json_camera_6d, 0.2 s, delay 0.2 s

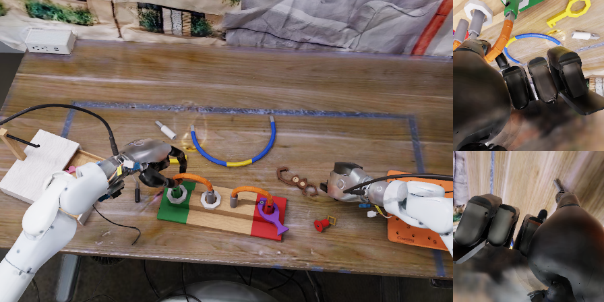R 305 96 1169, 23 7 97, 88 40 -24, 26, tips 0 -143 243, -1 -179 243, 9 -146 145, 33 -145 138, 48 -147 128. L -105 62 1066, 50 53 69, 19 -84 51, 10, tips -33 158 228, -33 176 227, -13 155 133, 7 158 128, 24 168 121. Camera 1105, 0 -52 -86
{"right": {"position": [0.305, 0.096, 1.169], "rotation": [0.405, -0.914, -0.029, 0.885, 0.400, -0.239], "gripper": 0.026, "thumb": [0.000, -0.143, 0.243], "index": [-0.001, -0.179, 0.243], "middle": [0.009, -0.146, 0.145], "ring": [0.033, -0.145, 0.138], "little": [0.048, -0.147, 0.128]}, "left": {"position": [-0.105, 0.062, 1.066], "rotation": [-0.848, 0.123, 0.516, 0.187, -0.841, 0.508], "gripper": 0.010, "thumb": [-0.033, 0.158, 0.228], "index": [-0.033, 0.176, 0.227], "middle": [-0.013, 0.155, 0.133], "ring": [0.007, 0.158, 0.128], "little": [0.024, 0.168, 0.121]}}

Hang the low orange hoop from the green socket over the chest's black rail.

{"right": {"position": [0.305, 0.096, 1.169], "rotation": [0.404, -0.914, -0.030, 0.885, 0.399, -0.240], "gripper": 0.029, "thumb": [0.000, -0.144, 0.243], "index": [-0.001, -0.179, 0.243], "middle": [0.009, -0.146, 0.145], "ring": [0.033, -0.145, 0.138], "little": [0.048, -0.147, 0.128]}, "left": {"position": [-0.105, 0.052, 1.050], "rotation": [-0.848, 0.117, 0.516, 0.190, -0.843, 0.504], "gripper": 0.000, "thumb": [-0.033, 0.158, 0.228], "index": [-0.033, 0.176, 0.227], "middle": [-0.013, 0.155, 0.133], "ring": [0.007, 0.158, 0.128], "little": [0.024, 0.168, 0.121]}}
